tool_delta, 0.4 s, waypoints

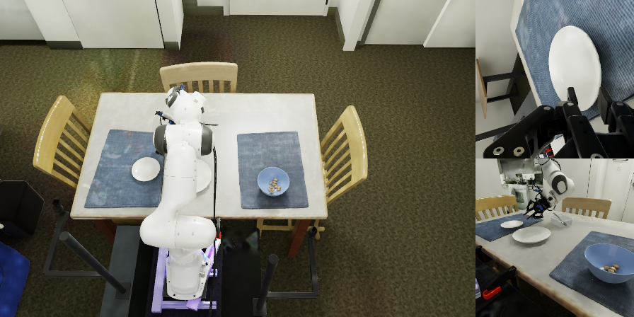R -369 1495 998, -60 52 -60, 37 85 37, 26. Camera 1563, 1 84 54, 100 -1 0

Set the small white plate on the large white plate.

R501533538499500500501
